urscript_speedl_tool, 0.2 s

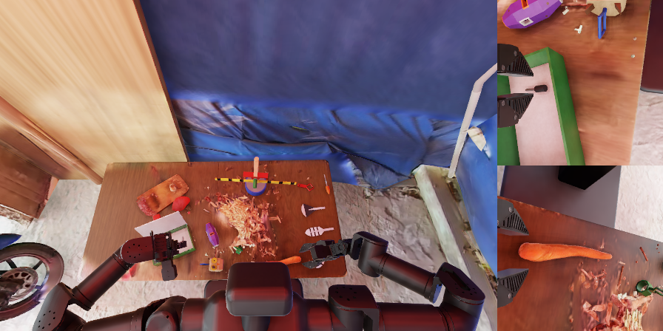R 232 1213 142, -49 87 -9, -18 0 98, 44. L -325 1186 195, 5 96 27, -99 10 -14, 22. Camera 1268, -1 90 44, 100 1 0

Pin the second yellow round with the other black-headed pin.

speedl(in_tool([0.000, 0.000, 0.000, 0.00, 0.00, 0.00]), a=5) # right
rq_move(148) # right
speedl(in_tool([-0.014, 0.025, 0.019, -0.01, -0.07, -0.05]), a=5) # left
rq_move(203) # left
